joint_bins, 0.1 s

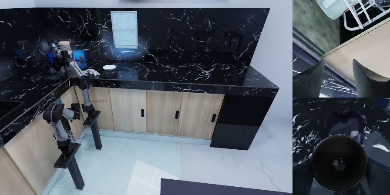R joints -36 87 118 -41 -16 4, 364 -435 110, 93 -33 -17, -36 -93 -12, 78. L joints -85 87 33 28 -79 101, 197 -21 -173, 99 -9 -8, -2 58 -82, 48. Camera -712 956 649, 10 -85 -52, -99 -12 0

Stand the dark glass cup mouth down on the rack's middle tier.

131 126 126 131 121 130 109 128 119 127 129 134 123 145
